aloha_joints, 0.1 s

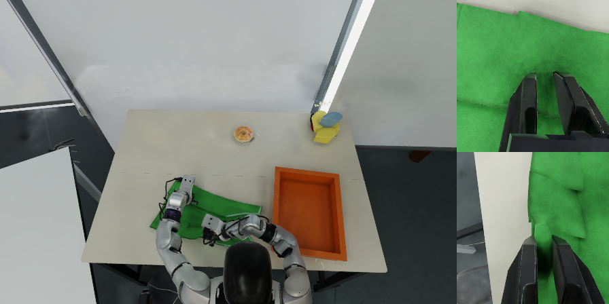R joints -70 -10 46 -4 76 70 -11, 215 147 87, 3 73 -68, 96 -22 -19, 12. L joints -65 49 -39 39 -57 62 -10, 406 235 19, 50 -12 -86, -22 -98 1, 15. Camera -82 47 1122, 55 2 -84, 5 -100 0
[-1.143, 0.861, -0.676, 0.676, -0.987, 1.087, -0.170, 0.18, -1.221, -0.174, 0.794, -0.067, 1.325, 1.218, -0.188, 0.14]

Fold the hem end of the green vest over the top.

[-1.143, 0.846, -0.688, 0.680, -0.980, 1.090, -0.165, 0.17, -1.326, -0.228, 0.791, 0.181, 1.241, 1.140, 0.169, 0.00]
